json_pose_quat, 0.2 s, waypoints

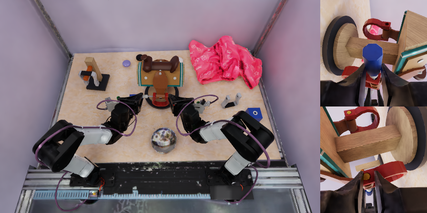R 349 -59 125, 94 22 -25, -26 2 -97, 20. L 353 95 131, 95 -16 -25, 24 -4 97, 22. Camera -161 -26 951, 49 2 -87, 0 -100 -3
{"right": {"position": [0.349, -0.059, 0.125], "rotation": [0.496, -0.598, 0.515, -0.361], "gripper": 0.020}, "left": {"position": [0.353, 0.095, 0.131], "rotation": [0.471, 0.602, 0.510, 0.394], "gripper": 0.022}}

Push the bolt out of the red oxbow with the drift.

{"right": {"position": [0.347, -0.053, 0.125], "rotation": [0.504, -0.604, 0.508, -0.351], "gripper": 0.021}, "left": {"position": [0.357, 0.081, 0.129], "rotation": [0.485, 0.618, 0.498, 0.367], "gripper": 0.009}}
